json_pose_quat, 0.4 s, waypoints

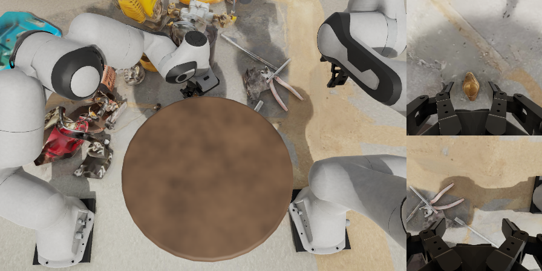R 333 -416 329, 1 0 -100, -100 -2 -1, 85. L 460 -29 22, 0 1 -100, -56 83 0, 50. Camera -206 -15 1093, 41 -3 -91, -5 -100 1
{"right": {"position": [0.333, -0.416, 0.329], "rotation": [0.003, -0.715, 0.699, -0.006], "gripper": 0.085}, "left": {"position": [0.460, -0.029, 0.022], "rotation": [0.002, -0.295, 0.955, 0.003], "gripper": 0.050}}

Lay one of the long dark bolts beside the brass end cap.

{"left": {"position": [0.461, -0.017, 0.074], "rotation": [0.001, -0.289, 0.957, 0.002]}}
